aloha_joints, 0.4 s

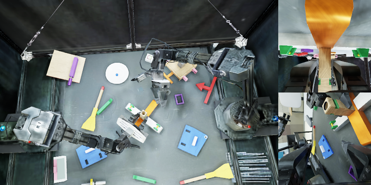R joints -38 28 6 50 96 -58, 73 -105 117, -89 9 -45, 46 16 -87, 67. L joints -16 29 21 85 52 46, 35 -28 57, 65 -56 -52, 64 77 -3, 23. Camera -160 -4 981, 32 -1 -95, -7 -100 -1
[-0.280, 0.500, 0.373, 1.492, 0.901, 0.798, 0.34, -0.668, 0.492, 0.111, 0.881, 1.683, -1.015, 0.98]

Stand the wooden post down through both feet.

[-0.280, 0.504, 0.375, 1.496, 0.901, 0.790, 0.78, -0.668, 0.492, 0.111, 0.881, 1.683, -1.015, 1.00]
